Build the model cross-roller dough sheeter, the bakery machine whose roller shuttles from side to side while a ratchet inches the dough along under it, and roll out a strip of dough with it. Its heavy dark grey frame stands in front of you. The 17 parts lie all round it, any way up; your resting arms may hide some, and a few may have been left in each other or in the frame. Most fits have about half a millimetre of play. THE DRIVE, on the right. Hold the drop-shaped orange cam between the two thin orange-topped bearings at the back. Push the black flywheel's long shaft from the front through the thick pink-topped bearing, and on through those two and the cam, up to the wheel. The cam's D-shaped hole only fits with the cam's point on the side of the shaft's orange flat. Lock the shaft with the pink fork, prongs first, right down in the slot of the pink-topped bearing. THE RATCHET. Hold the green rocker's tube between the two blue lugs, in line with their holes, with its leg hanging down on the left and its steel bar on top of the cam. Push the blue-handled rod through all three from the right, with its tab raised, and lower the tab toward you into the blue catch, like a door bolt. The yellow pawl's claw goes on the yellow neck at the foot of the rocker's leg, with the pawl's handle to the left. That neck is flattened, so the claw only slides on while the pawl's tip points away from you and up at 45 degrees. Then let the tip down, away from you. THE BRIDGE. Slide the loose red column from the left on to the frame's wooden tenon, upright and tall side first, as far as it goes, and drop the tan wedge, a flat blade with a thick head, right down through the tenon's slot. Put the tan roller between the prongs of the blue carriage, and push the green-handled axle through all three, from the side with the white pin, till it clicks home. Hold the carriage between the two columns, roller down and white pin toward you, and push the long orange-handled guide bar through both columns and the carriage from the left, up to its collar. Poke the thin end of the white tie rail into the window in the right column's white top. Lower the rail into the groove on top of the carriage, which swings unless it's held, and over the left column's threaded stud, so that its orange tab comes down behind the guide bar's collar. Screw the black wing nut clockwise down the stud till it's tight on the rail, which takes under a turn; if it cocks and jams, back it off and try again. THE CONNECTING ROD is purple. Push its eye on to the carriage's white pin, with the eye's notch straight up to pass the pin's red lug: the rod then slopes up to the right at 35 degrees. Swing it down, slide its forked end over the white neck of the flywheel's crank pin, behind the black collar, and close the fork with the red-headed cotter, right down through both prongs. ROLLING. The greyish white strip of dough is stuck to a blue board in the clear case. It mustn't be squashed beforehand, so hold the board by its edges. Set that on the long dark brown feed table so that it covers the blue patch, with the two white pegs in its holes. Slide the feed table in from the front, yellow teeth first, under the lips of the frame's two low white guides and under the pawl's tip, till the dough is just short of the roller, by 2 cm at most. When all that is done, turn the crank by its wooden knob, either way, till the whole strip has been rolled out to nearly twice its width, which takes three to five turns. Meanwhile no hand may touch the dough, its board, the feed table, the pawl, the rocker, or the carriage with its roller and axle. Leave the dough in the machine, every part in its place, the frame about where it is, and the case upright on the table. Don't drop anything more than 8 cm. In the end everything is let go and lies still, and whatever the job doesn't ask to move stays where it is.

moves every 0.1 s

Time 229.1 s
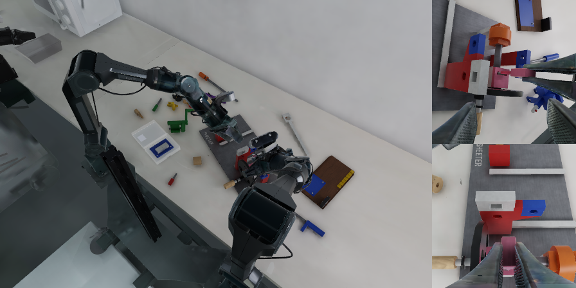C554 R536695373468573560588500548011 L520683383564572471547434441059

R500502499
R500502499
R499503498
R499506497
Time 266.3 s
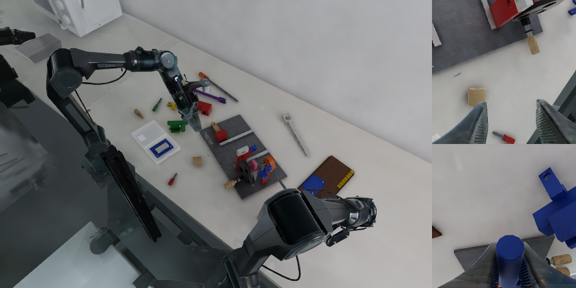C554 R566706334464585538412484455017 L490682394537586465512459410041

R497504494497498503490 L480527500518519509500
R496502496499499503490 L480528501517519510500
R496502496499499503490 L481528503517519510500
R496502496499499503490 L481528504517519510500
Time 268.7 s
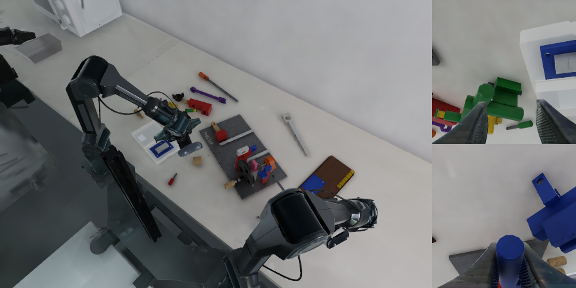C554 R565707333462585537413481454017 L470710411486584553409510461041

L505501507510516507500
L505500506509516506500
L506500505510517507500
L505500505509515507500
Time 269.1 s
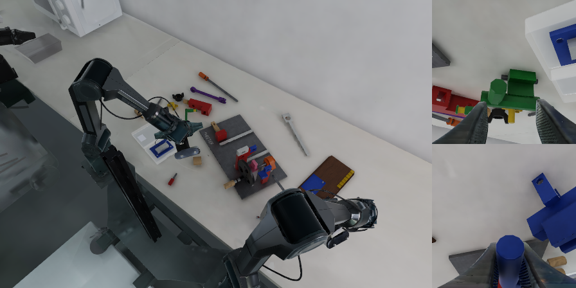C554 R565707333462585537413481454017 L472710413491577563403507477041

L507500504509515506500
L507499504509516506500
L505500503507512505500
L503500502505508504500
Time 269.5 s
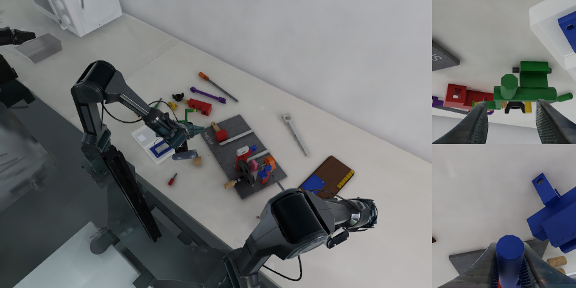C554 R565707333462585537413481454017 L473710414496572569401504489041

L501500500503505503500
L500500500502504502500
L500501500502503502500
L500501500501503502500
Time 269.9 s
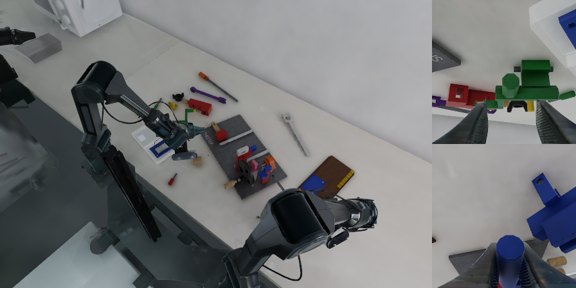C554 R565707333462585537413481454017 L474710414496572570400503492041

hold
hold
hold
hold
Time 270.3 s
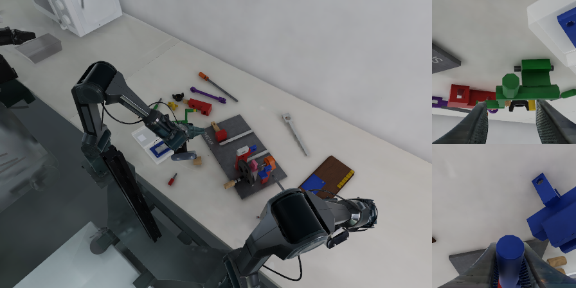C554 R565707333462585537413481454017 L474710414497571570400502493041

hold
L499508507
L498515513
L499514511
L501514512500500498500
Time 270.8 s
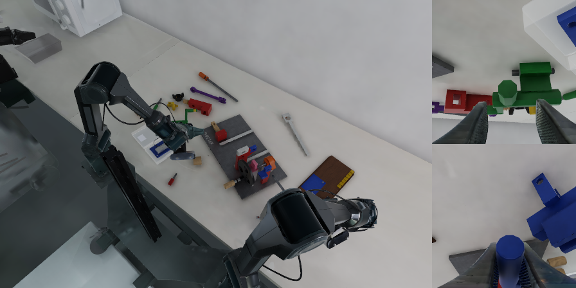C554 R565707333462585537413481454017 L473713417496570571400500495041

L501513512
L501513511
L501512511
L501511509
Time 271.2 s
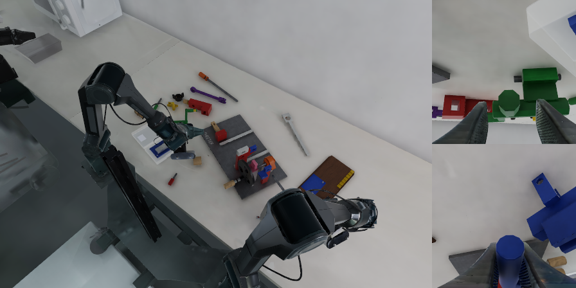C554 R565707333462585537413481454017 L473717420497570572400500496041

L501509508
L501508507
L501506505
L501506505
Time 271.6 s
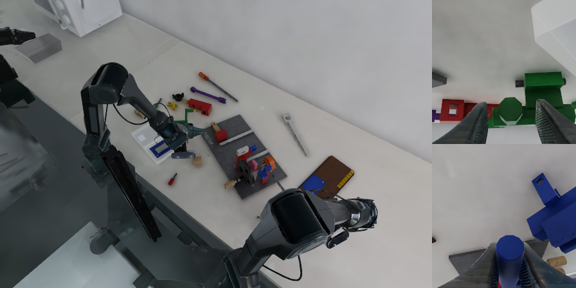C554 R565707333462585537413481454017 L473718422498570572400500496041

L501507506
L500507506
L500505504
L500503502
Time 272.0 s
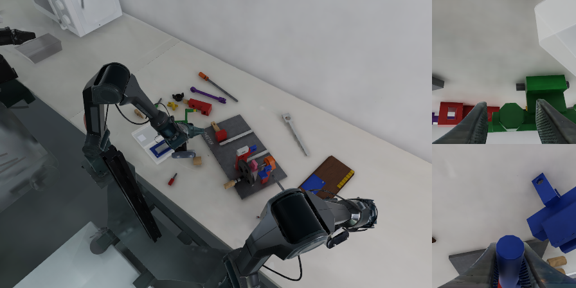C554 R565707333462585537413481454017 L473720423498570572400500496041

L500502501
L500502501
L501502501
hold
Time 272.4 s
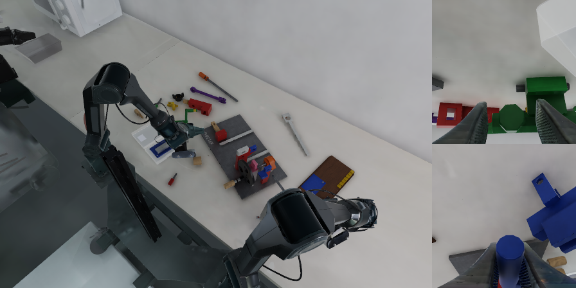C554 R565707333462585537413481454017 L473720423498570571400501495041

hold
hold
hold
L500500500500500500460
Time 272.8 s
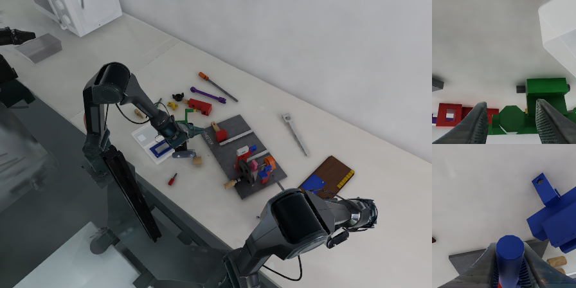C554 R565707333462585537413481454017 L473720423498571571400502495034

L500500500500500500460
L500500500500500500473
L500500500500500500483
L500500500500500500483
L500500500500500500483
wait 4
R496499508 L500489500
R492499515 L500478500
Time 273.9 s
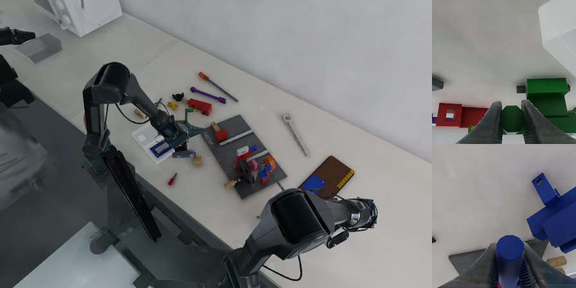C554 R565707333461585536414480454017 L473720423498571570400502495018

R494499513 L505472498498496496490
R497499510 L510469498498492491490
R500499506 L515473497496488487490
R501499505 L518477495495486484490
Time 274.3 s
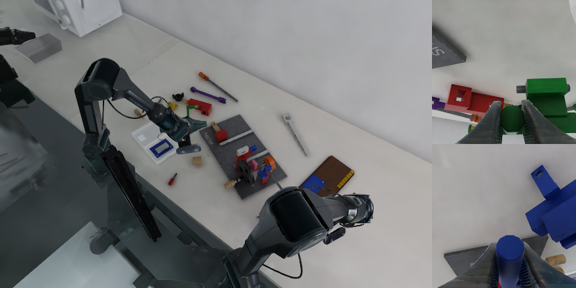C554 R564707335461585536414480453017 L477713422500574567401511487018

R501499504 L521480494494484483490
R500499504 L522480493493484481490
R500499504 L523480493493483481490
R500499502 L524480493492484480490
